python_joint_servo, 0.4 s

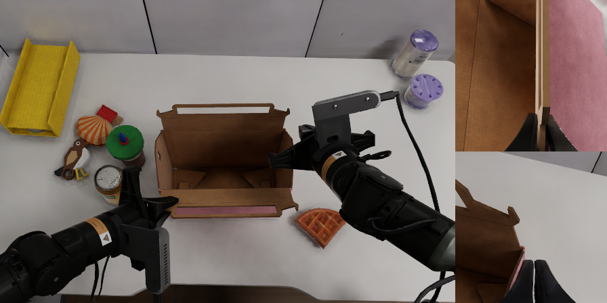R joints 44 73 -50 -47 35 62, 312 -130 261, 73 17 -66, 25 -97 3, 0. L joints -46 56 -27 -14 12 70, 196 95 227, 53 -60 -60, -76 -2 -65, 2. Camera 10 5 863, 40 -1 -91, 0 -100 1
right.servo_j([0.765, 1.280, -0.867, -0.820, 0.618, 1.075])
right.gripper.move(0.000)
left.servo_j([-0.808, 0.974, -0.463, -0.248, 0.213, 1.223])
left.gripper.move(0.002)

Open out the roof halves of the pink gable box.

right.servo_j([0.906, 1.477, -0.879, -1.112, 0.582, 1.478])
left.gripper.move(0.000)
